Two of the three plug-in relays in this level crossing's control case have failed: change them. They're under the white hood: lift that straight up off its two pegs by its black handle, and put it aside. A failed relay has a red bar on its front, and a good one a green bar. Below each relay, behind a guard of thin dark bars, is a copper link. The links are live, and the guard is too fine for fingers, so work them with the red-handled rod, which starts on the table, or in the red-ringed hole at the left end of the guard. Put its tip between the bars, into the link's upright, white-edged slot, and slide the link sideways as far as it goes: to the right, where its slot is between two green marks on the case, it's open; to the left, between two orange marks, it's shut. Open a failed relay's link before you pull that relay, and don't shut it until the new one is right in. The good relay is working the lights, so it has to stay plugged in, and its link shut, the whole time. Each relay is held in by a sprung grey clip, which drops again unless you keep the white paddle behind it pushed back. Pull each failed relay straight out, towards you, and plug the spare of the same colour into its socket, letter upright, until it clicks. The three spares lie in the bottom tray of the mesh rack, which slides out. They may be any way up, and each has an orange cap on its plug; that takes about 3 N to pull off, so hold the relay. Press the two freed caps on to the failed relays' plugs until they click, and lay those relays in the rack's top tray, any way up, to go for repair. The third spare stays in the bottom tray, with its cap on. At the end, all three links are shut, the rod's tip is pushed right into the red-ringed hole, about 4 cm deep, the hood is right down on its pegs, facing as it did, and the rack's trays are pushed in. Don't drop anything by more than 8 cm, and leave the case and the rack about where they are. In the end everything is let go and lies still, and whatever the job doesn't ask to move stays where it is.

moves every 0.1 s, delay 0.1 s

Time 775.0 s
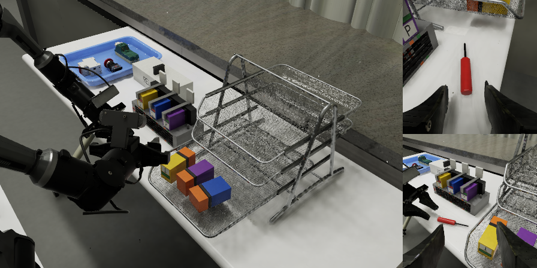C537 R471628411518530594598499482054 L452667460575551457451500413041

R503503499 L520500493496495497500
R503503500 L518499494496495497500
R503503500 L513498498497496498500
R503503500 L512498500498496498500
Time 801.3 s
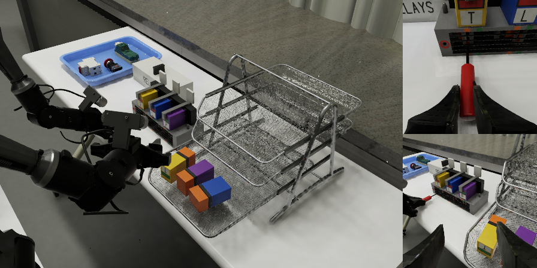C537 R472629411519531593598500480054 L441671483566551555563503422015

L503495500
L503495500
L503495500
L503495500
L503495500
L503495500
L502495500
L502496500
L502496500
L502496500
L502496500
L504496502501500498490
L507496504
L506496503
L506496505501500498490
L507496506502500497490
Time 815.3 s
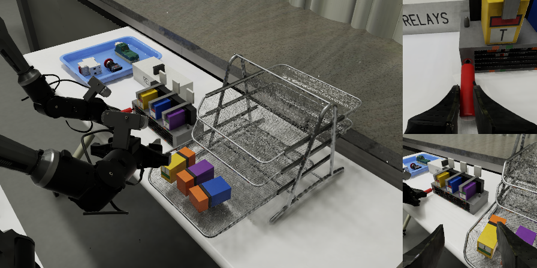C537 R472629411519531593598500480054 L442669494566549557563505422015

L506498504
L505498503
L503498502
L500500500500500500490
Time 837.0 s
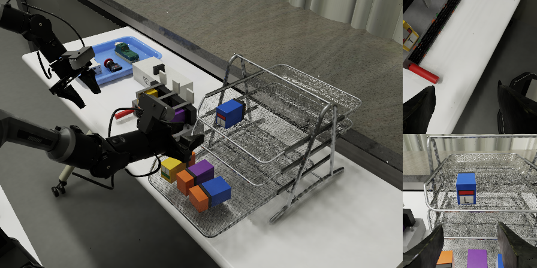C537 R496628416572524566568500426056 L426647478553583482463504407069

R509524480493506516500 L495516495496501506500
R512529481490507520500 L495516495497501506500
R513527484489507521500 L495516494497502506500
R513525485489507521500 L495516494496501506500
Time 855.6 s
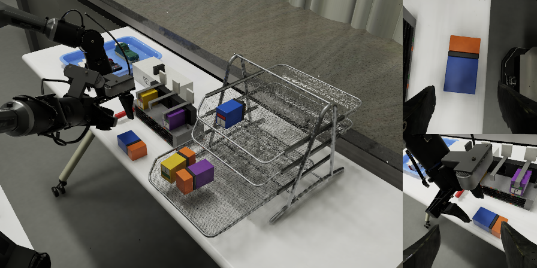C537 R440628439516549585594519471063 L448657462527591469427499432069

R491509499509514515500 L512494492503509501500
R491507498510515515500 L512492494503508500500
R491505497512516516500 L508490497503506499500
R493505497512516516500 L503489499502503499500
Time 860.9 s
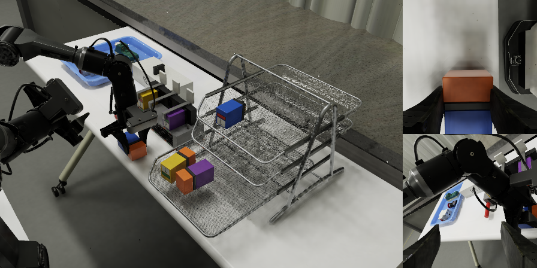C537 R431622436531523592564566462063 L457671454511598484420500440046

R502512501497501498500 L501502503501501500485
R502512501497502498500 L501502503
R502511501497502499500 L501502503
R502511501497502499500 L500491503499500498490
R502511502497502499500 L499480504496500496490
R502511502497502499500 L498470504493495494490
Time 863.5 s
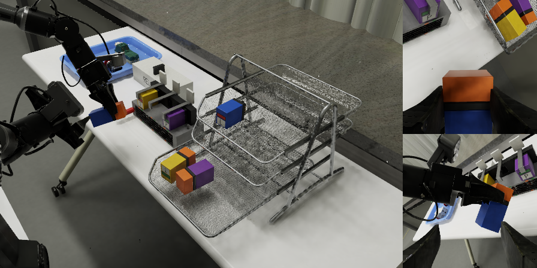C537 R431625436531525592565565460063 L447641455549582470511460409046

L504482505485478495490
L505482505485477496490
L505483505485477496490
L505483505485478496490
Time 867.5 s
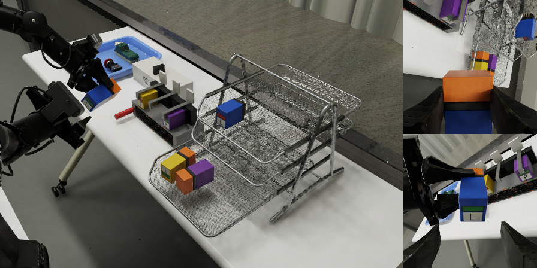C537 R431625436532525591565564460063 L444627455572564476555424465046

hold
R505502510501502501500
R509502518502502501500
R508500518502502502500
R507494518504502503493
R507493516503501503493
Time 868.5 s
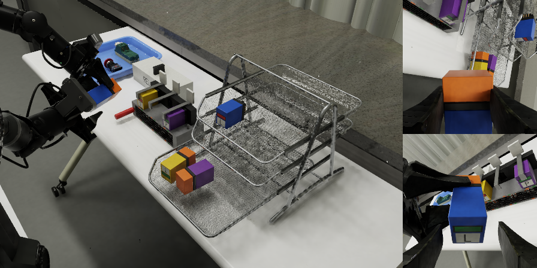C537 R436627444535524590564564458057 L444627455573564475556424466046

R504492510502500503500
R504492509503500503500
R503492509503500503500
R502492506503500503500
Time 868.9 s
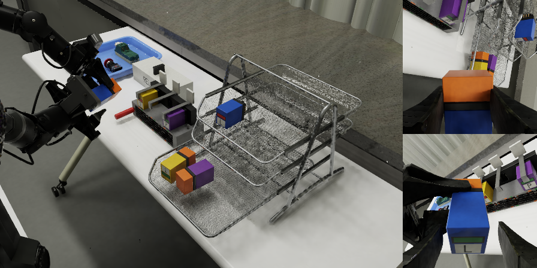C537 R438627447535525590564564458057 L444627455573564475556424466046

R501492504502501503500
R500492503502501503500
R500491502503501503500
R500492502503501503463
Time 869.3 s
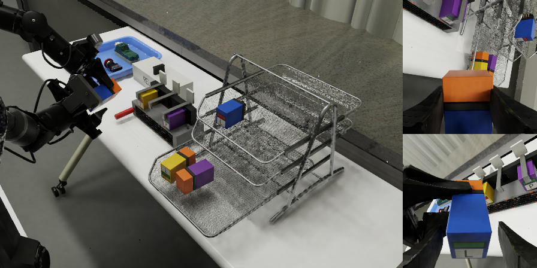C537 R438627448535524591564564458057 L444627455573564475556424466046

R500492501502501503463
R500492501502501502477
R500492501502501503485
R500492501502501503485
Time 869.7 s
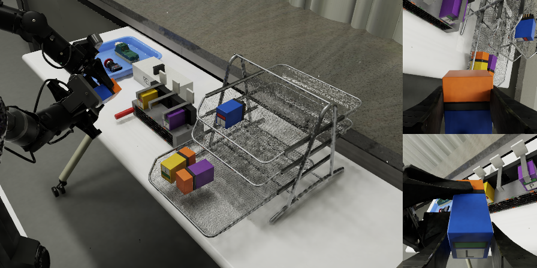C537 R438627448535525591564564458036 L444627455573564476556424466046

R500492501502501503485
R500492501503501503490
R500492501503501503490
R500492501502501502490
R500493501502501502490
R500493501502501502490
R500493501503501502490
R500493501503501502490
R500493500503501503490
R500493501502501502490
R500493501502501502490
R500493501503500502490
R500493501503501502490
R500493500503501502490
R500493500503501502490
R500493500502501502490
R500493501503501502490
R500493500503500502490
R500493500503501502490
R500493500503501502490
R500493500502501502490
R500493500502501502490
R500493501503500502490
R500493501503501502490
R500493500503501502490
R500493500503501502490
R500493500503501502490 L500500500500500500521
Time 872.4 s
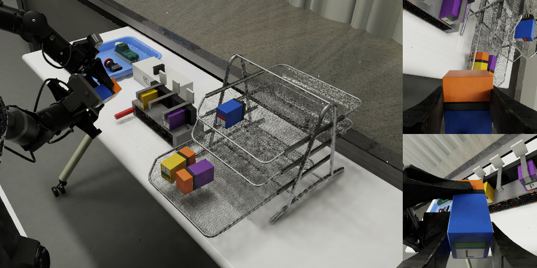C537 R438627448535525590564564458036 L444627455573564476556424466046

R500493500502501502490 L500500500500500500521
R500493500502501502490 L500500500500500500514
R500491500503500502490
R500490501504500501490
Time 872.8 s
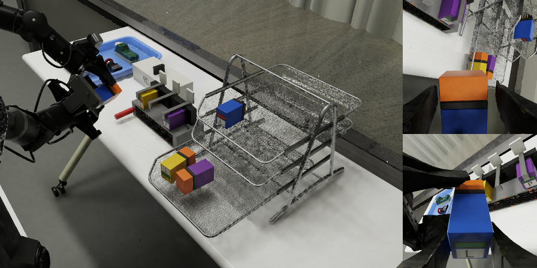C537 R438628448535526590563565457036 L445626455573564476555424466065

R500489501504501501490
R501489501504501501490
R501489501504501501490
R501489501504501501490 L501500500498504501500
R501489501504501501490 L504499501496507502500
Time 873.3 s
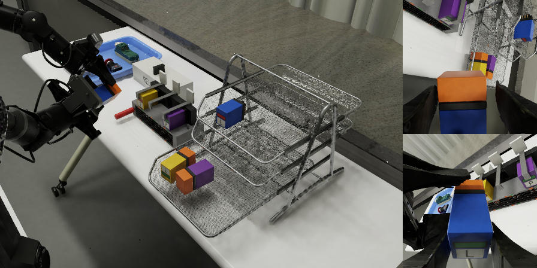C537 R438628448534526590563565457036 L445626455573564475555424466065

R501490500504501501490 L506499501493511504500
R501490501504501501490 L507501501491513505500
R501490501504501501490 L505500500492511504500
R501489501504501501490 L505500498494508502500
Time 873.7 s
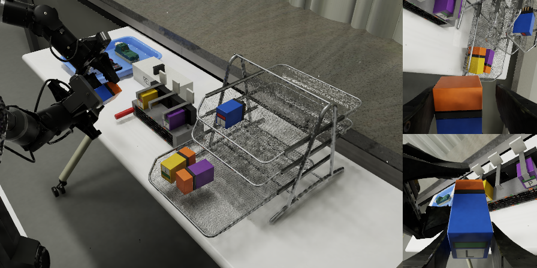C537 R438628448534526590563565457036 L447626457568564464555423466065

R500490501503501501490 L505501497496505501500
R500490501503500500490 L506501497497504501500
R500489501504500501490 L506501497497504500500
R499489501504500500490 L503500496497503500500
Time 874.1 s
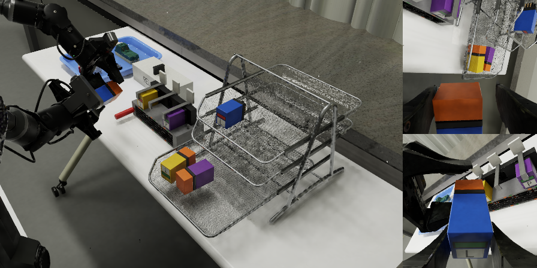C537 R439628448535526590562565457036 L449627458566564460554423466065

R498489501503500500490 L500499495497503500500
R498490501503500500490 L499498495497502501500
R499490501504500501490 L499498495497502501500
R499489501504500501490 L498498495497502500464
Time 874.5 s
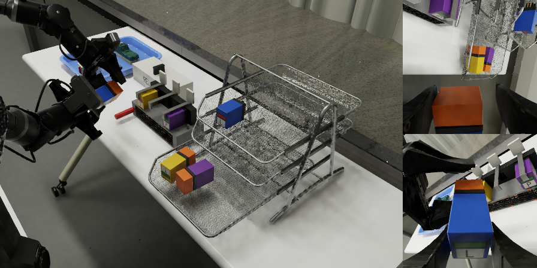C537 R439628448535526590563565457036 L450627458565564460554423465065

R499489501504500501490 L498498495497502500464
R497491501 L498496494497502500479
R495493501 L498495493497502500485
R495493501 L498495493497502500485
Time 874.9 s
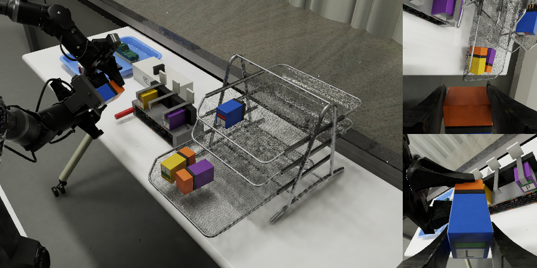C537 R440627448537525590562565457036 L450628459565564460555424466045

R495492501 L498495493497502500485
R495492501 L498495493497502500490
R495493501 L498495493497502500490
R495493501 L499496494497502500490
R495492501 L499496495497501500490
R495493501 L499496495
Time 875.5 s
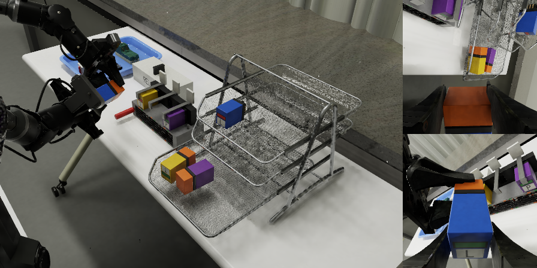C537 R440627448536525590562565457036 L450628459565564460555424466045

R495493501 L499496495
R495492501 L499496495
R495493501 L499496495
R495493501 L499496495
R496493501 L499496495
R496493501 L499497495
R495493501 L500497495
R496493501 L500497495
R496493501 L500497495
R496493501 L500497495
R496493501 L500497495
R496494501 L499498495
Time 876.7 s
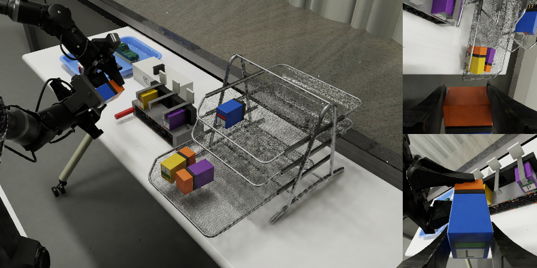C537 R440627448536524590562565457036 L450627459565564459555423466045

R495494501 L499499496
R495495501 L499499496
R495495501 L499499496
R495495501 L499499496
R495496501 L499500496
R495496501 L499500496
R495496501 L499500496
R495496501 L499500496
R495499501500498501490 L502499502501499499490
R494502500499498501490 L505499507502497498490
R493503496 L508498513503495497490
R491503492 L511497518504492496490
R488502486499499500490 L516498525502495497490
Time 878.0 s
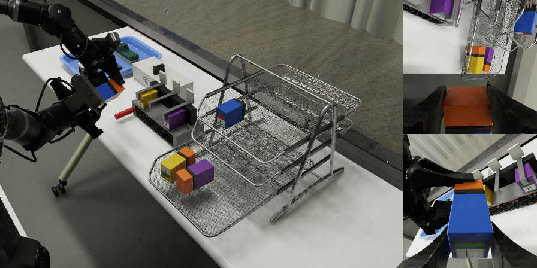C537 R440627448536524590562566457036 L450627458565564459554423467045

R486500482500500500490 L522499534501498498490
R486500487 L525498542507499496490
R486501492500497502490 L528498553514497493490
R485503496500496502490 L530497562522494487490
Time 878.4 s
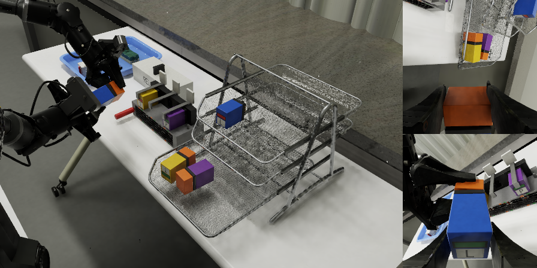C537 R440626444541523589562565455036 L452626454557563448551423462045

R484504497499495503490 L531496567527492483490
R493507502497499498490 L522499552527496485490
R504507507495503493490 L514504535527501489490
R510513513492506487490 L512505532528502491490
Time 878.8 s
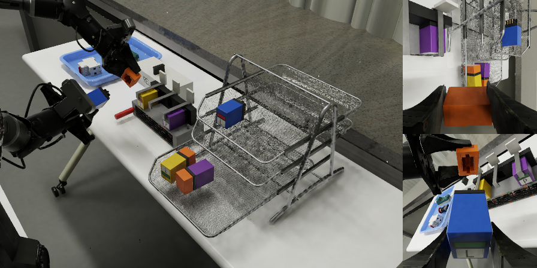C537 R436628444536526589563564456036 L460623468569562463540424448045

R514515518490508482490 L513504532529502491490
R516515520489510480490 L513502533529502491490
R517515520488511480490 L513501533529502490490
R517514519488511480490 L513500534530502490490
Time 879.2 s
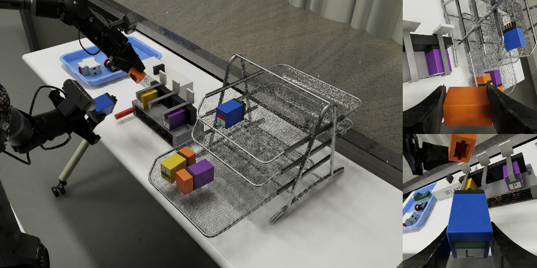C537 R439636449547531583569545444036 L464622472573562472529435430045

R518514518488511481490 L514500535531502490490
R517514518487511481490 L522510534528501491490
R517513518487511482490 L528520533524500493490
R512505511492508487490 L522518529518498495490
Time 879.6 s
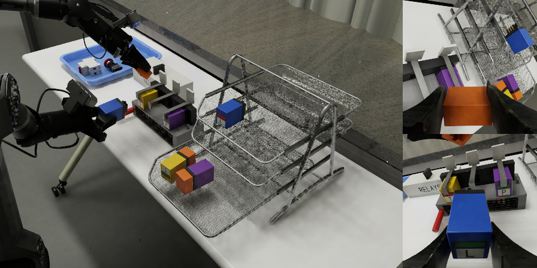C537 R443645456561533572570520431036 L469624476577561480518450415045

R512504511494507490490 L517515526513496496490
R512503513496506492490 L514509524511496496490
R512502514497506492490 L513506523510496495490
R512501512498505493490 L511505523509496496490
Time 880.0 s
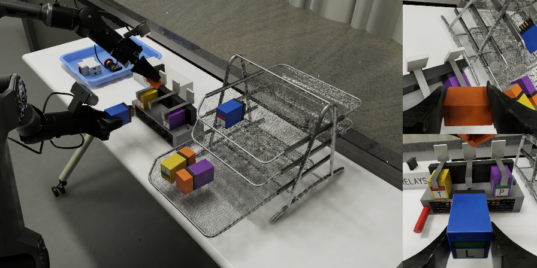C537 R446651461569534564567505426036 L474631477577562483516455412045

R512495507500504495490 L508502523509495496490
R511492505501503497490 L505499522509495496490
R511490505503503498490 L504496522509496496490
R510490506503502498490 L503495522509496497490
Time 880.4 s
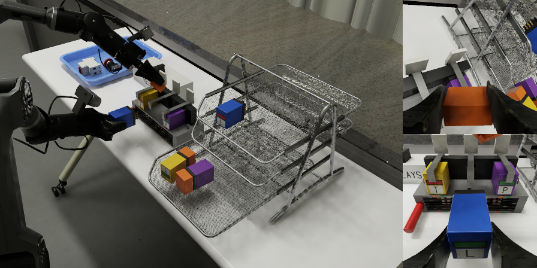C537 R447655464571534561566499425036 L475633478577561483516456412045

R509490506504502498490 L502496522509496497490
R509490506504501498490 L501496522508496497490
R508489506504501499490 L501497521508496497490
R508487506504501499490 L501497521509496497490
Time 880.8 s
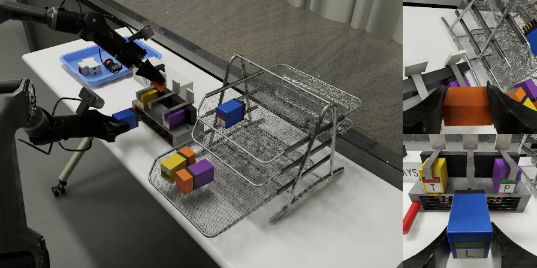C537 R449658466572534560565498424036 L476632478577561483516455412045

R506485505505501499490 L501497522509496497490
R505484504505500499490 L501497522509496497490
R504484503504500499490 L501497522509496497490
R504483502504501499490 L501497522509496497490
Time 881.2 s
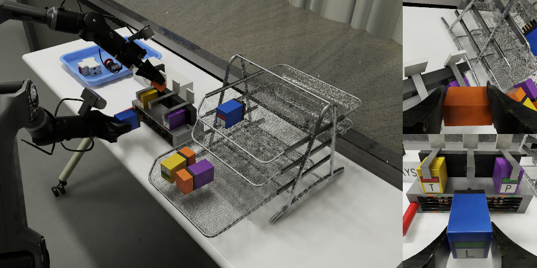C537 R450658466573533560565497424036 L476632478578561483516455412045

R503483502504501500490 L501497522508496497490
R503483501504501500490 L500498519507496498490
R504484501504500499490 L499499514505497499490
R504484501504500499490 L499499512505498499490
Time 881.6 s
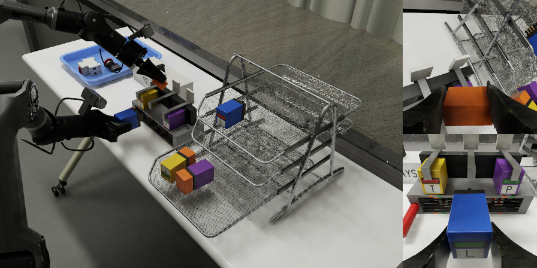C537 R450658467573533560564498424036 L477632480579560486516458411045

R504484501504501499490 L499499511504498499490
R504484500504501500490 L499499511504498499490
R504484500504501500490 L499499511504498499490
R504484501504501499490 L499499511504497499490
R504484501504501500490 L499499511503497499490
R504484500504501500490 L499499511503497499490
R504483500504501499490 L499498510503498499490
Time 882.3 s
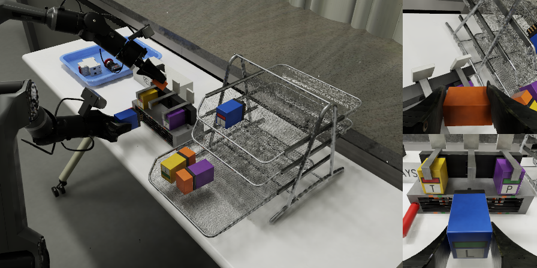C537 R450658467573533560565498424036 L476632480579560487516459410045

R504483501504501500490 L499498510503498499490
R504483500504501500490 L499498510503498499490
R504483500504501499490 L499498510503498499490
R504484501504501499490 L499498510503498499490
R504484500504501500490 L499498509503498499490
R504483500504501500490 L499498506503498499490
R504483501504501500490 L500498503
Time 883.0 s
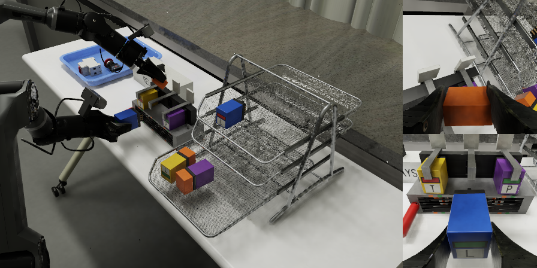C537 R450658467573533560565498424036 L476632482579560489517460410045

R504483501504501499490 L500497502
R504483501504501499490 L500496501
R504483501504501500490 L500496501
R504483500504501500490 L506503503
R504483500504501500490 L512510506502500499490
R507485503504501499490 L517514509
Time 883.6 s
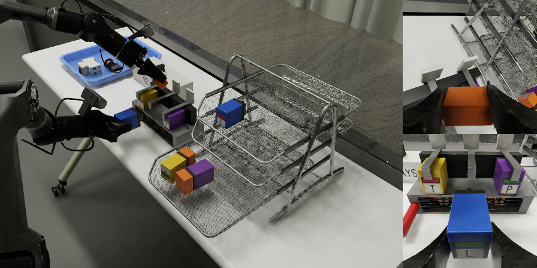C537 R450658467573533560565498424036 L477633483579560490518462409045

R510487506505501499490 L518514510502499498490
R511487507505501499490 L515510509
R511487507505501499490 L513504509
R510486507505500499490 L512500509
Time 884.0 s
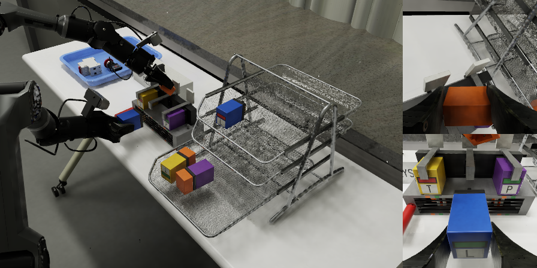C537 R452660468573533560564497423036 L481639485579560491518463409045

R509485507505500500490 L510497508
R507484506505500500490 L508497507
R505483505505500500490 L507498506
R504483504505500500490 L507499507
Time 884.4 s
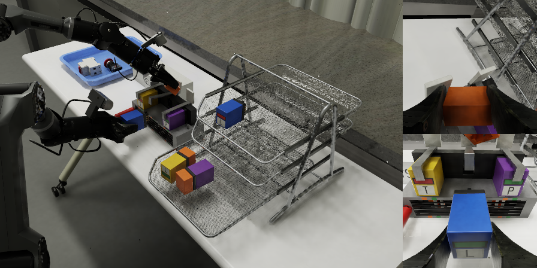C537 R454661469573533560564497423036 L484640487580559491517463409045

R503483503505500500490 L508499507
R503482503505500500490 L506499507
R503482503505500500490 L504498505
R503482503505500500490 L502498503
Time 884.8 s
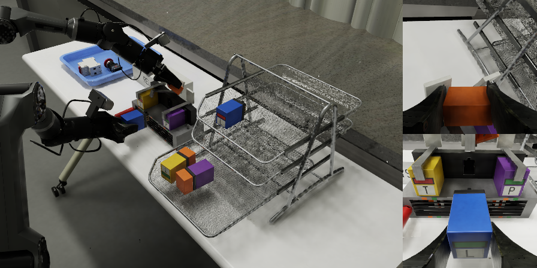C537 R454661469573532560564497423036 L486641488580559491517463409045

R503482503505501500490 L501498503
R503482503505501500490 L501498503
R503482502505500500490 L501497503
R503482502504500500490 L501498503
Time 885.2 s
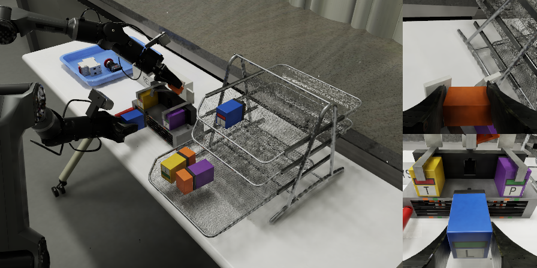C537 R454661470573532560564497423036 L486641488580559491517463409045

R504482501504501500490 L501498503
R503482501504501500490 L501498503
R504482501504500499490 L501498503
R504482501504500499490 L501498503
R504482501504501500490 L501497502
R504482501504501500490 L501498502
R504482501504501499490 L501498502
R504482501504501499490 L501498502
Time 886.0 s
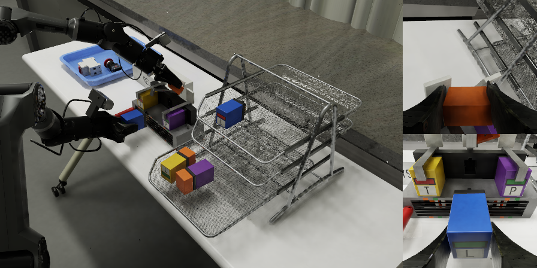C537 R454661470573532560564498423036 L487641489580559491517463409045

R504481501504501500490 L501498502
R504481501504501500490 L500498502
R504481501504500499490 L500497502
R503481502505500499490 L500498502
R504481501505501500490 L500498502
R504481501505501500490 L500498502
R504481501505501500490 L500498502
R504481501504501500490 L500498502
R504481501504501500490 L500498502
R503483501504500500490 L500497502
R503484501504500499490 L500498501
R502484501504500500490 L500498501
R502484501504500500490 L500498501
R502484501504501500490 L500498501
R502485501504501500490 L500498502
R502484501504500500490 L500498502
R502484501504500500490 L500498501
R502485501504501500490 L500498501
R502485501504501500490 L500498501
R502485501504500499490 L500498501
R502484501504500499490 L500498502
R502484501504501500490 L500498501
R503485501503501500490 L500498501
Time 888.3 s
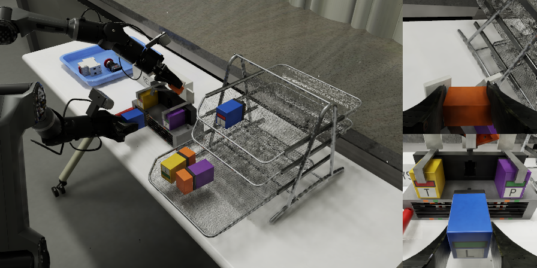C537 R454660470573532560564498423036 L487641489580559491517463409045

R502485501503500499490 L500498501
R504485501503500499490 L500498501
R505484502503500499490 L500498501
R505484502503501499490 L500498501
R504485502503500499490 L500498501
R502485502503500499490
R502485501503500500490
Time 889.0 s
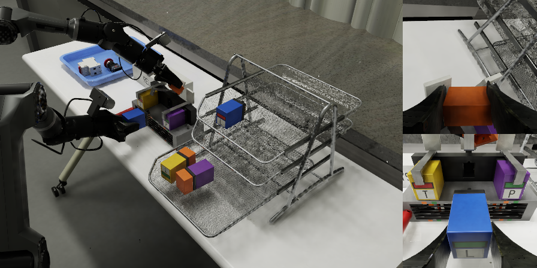C537 R455660470573532560564498423036 L487641489580560491518463409045

R502485501503500499490
R502486501503500499490
R502485501503500499490
R502485501503500499490
R502485501503500499490
R502485501
R502485501503500499490
R502487501
R502491501
R502495500
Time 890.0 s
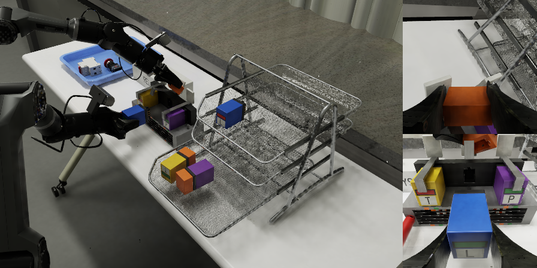C537 R455657470573530561564500423036 L487641489580560491518463409045

R501498500
R501498500
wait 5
R507498505
R514497510
R519498515
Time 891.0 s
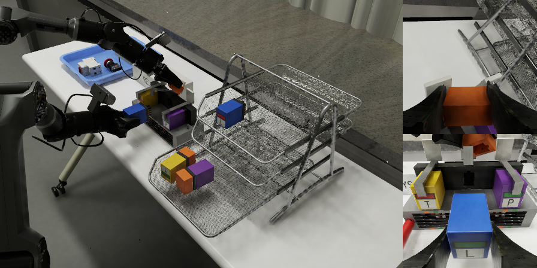C537 R456656471574529561563500423036 L487641489580560491518463409045

R519504517
R511509513
R508511512498498502490
R506510512498498502490
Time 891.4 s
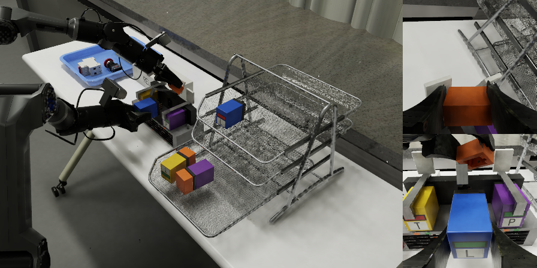C537 R463654475575528560562500422036 L487641489580560491518463409045

R506508512
R506507510
R504507509
R504507509
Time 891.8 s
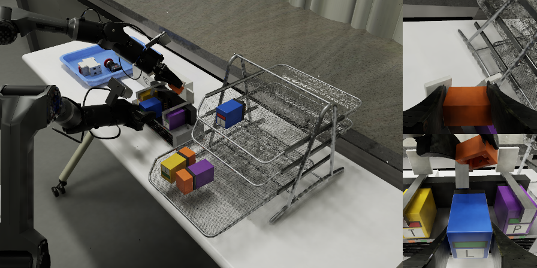C537 R466656477575529560562500422036 L487641489580559491518463409045

R503507509
R503506509
R502505508
R500505506
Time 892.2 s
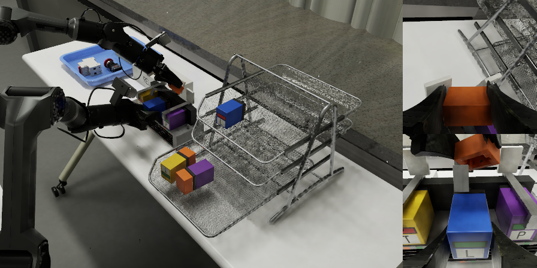C537 R468657479575529559562500422036 L487641489580559491518463409045

R498504505
R497504504
R496504504
R496503504
R496503504
R496504504
R496504504
R496504504
R496503504
R496503504
